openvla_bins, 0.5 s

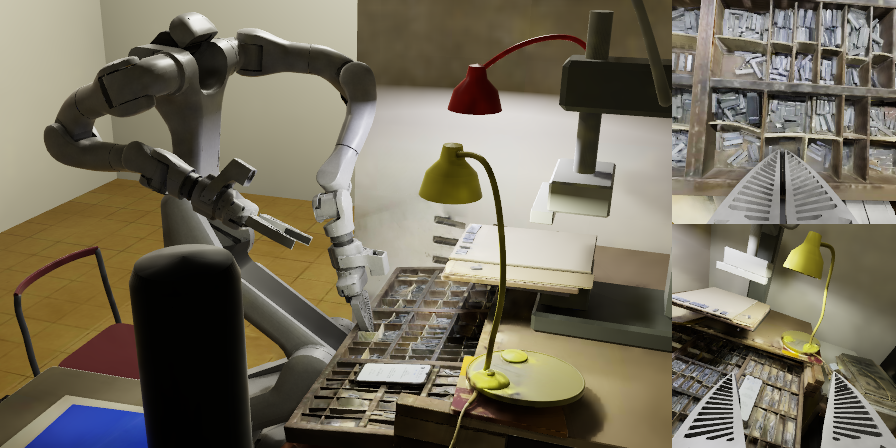R -77 35 1637, 88 45 -18, -22 3 -98, 119. L 81 269 2004, 26 93 24, -30 32 -90, 3. Camera 914, 0 -94 -34

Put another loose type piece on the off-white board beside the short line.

128 128 128 128 128 128 253 131 73 103 126 129 126 0
